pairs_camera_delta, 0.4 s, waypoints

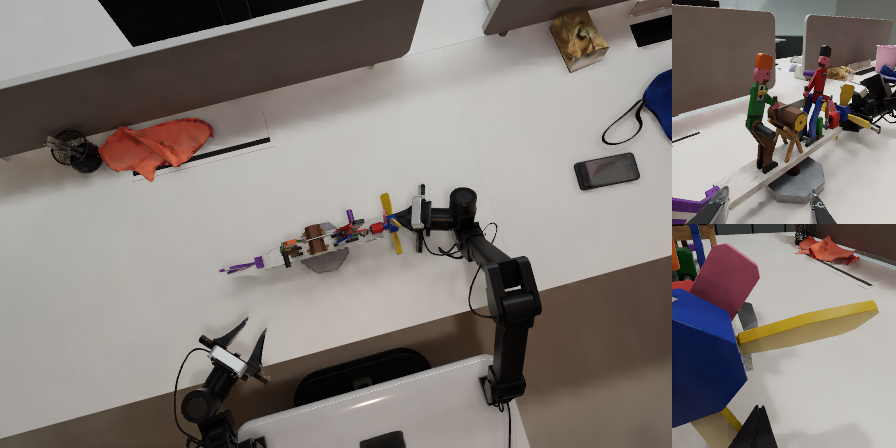R 136 -16 1328, -98 -4 18, 7 -98 18, 0. L -174 222 1123, 52 -84 17, 86 51 -9, 43. Camera 1353, 0 -16 -99

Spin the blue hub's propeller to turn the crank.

R: position x=+13 y=+46 z=-4 rotation rx=+1.1 ry=-0.1 rz=+0.5 grip=+1 | L: position x=-1 y=+0 z=+0 rotation rx=+0.1 ry=-0.4 rz=-0.3 grip=+1
